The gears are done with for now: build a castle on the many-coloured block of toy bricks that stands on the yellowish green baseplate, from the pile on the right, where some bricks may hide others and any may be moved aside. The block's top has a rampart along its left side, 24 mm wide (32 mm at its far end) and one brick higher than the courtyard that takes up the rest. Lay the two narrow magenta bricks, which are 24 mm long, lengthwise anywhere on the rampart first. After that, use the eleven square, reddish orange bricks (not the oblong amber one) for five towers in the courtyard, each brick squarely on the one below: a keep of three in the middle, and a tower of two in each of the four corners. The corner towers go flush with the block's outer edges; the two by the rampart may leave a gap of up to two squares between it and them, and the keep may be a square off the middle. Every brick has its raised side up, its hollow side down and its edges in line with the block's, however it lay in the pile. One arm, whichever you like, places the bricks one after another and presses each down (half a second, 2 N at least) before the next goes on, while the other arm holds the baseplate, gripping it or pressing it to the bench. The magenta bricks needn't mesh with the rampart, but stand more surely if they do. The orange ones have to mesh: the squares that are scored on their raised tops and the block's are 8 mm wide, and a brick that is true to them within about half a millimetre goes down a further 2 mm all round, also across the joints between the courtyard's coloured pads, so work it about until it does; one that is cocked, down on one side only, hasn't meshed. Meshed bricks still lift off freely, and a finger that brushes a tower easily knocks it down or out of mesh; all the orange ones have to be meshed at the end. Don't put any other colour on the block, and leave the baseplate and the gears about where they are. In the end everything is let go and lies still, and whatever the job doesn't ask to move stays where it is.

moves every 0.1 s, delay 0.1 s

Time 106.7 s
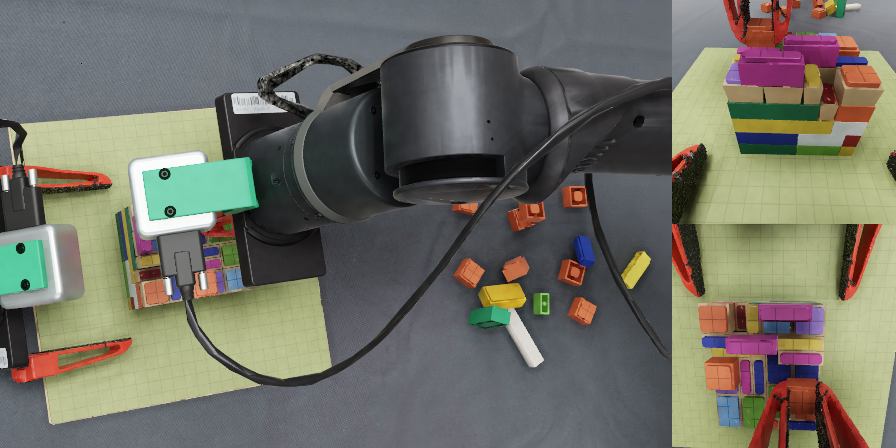C566 R550660269480598497484500599014 L536671261593534514515500401098

R498500499 L498507498
L498507498
L498507498
L498507498
L498507498
L498507498
L498507498
L498507498
L498507498
R499500500 L498507498
R498501500 L498506498
R497502500 L498507498
R498503501 L498507498
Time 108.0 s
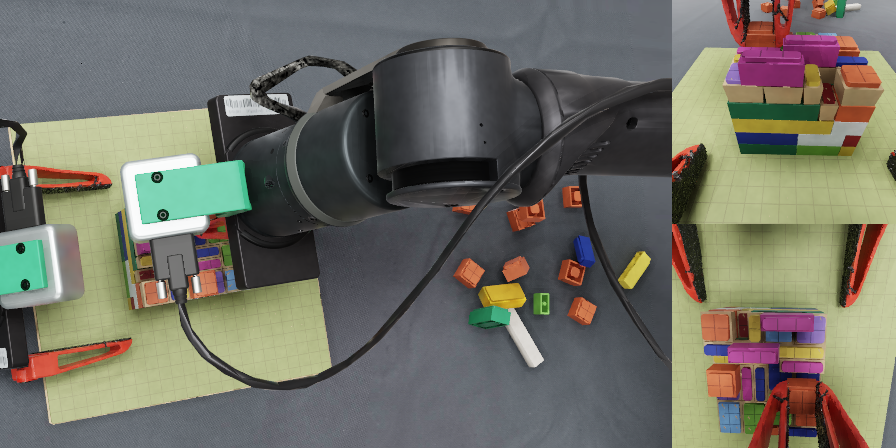C566 R548661269479598497484500599014 L536671261593534514515500401098

R498502501 L498507498
R498502501 L498507498
R498501501 L498507498
R499501500 L498506498
R499502500 L498507498
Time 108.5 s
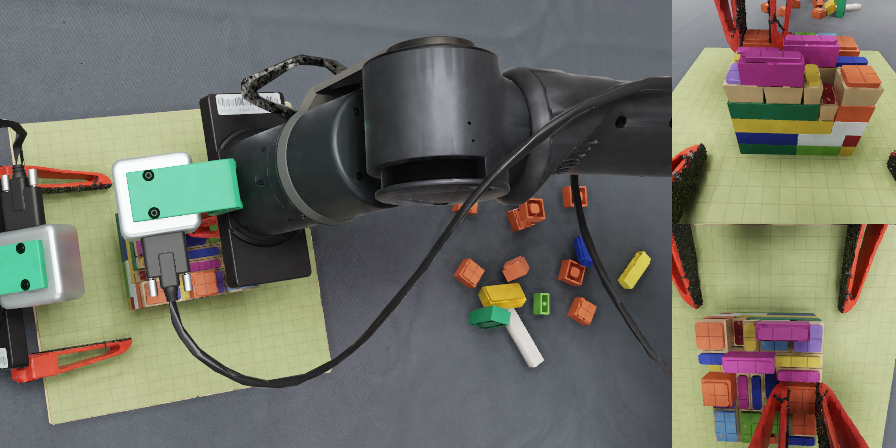C566 R547661269479598497484500599014 L536671261593534514515500401098

R499501501 L498507498
R498501501 L498507498
R498501502 L498507498
R498502502 L498507498
R498502502 L498507498
R498504502 L498506498
R499505502 L498507498
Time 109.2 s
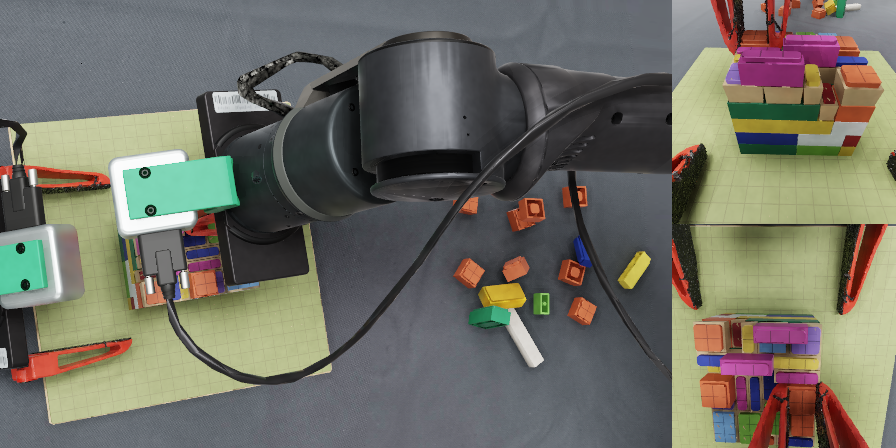C566 R547661269480598496484501599014 L536671261593534514515500401098

R500507501 L498507498
R501508501 L498506498
R501508501 L498506498
R501508501 L498507498
R501508501 L498507498
R500508501 L498507498
R500507501 L498507498
R501507501 L498506498
R501508501 L498507498
R501506500 L498507498
R501506500 L498506498
